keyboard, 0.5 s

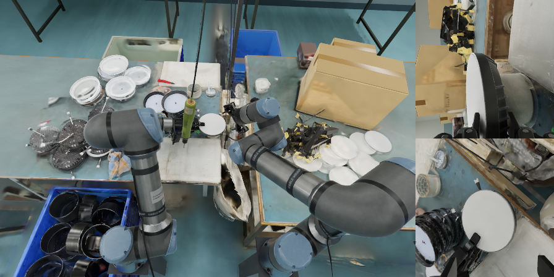R 120 840 671, -36 82 45, 51 57 -64, 87. L -8 997 755, 95 28 17, -27 96 -5, 33. Camera 1072, 2 83 56, 100 -3 0

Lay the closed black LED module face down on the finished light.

L> a8 r72 k10 q5 j6 x33
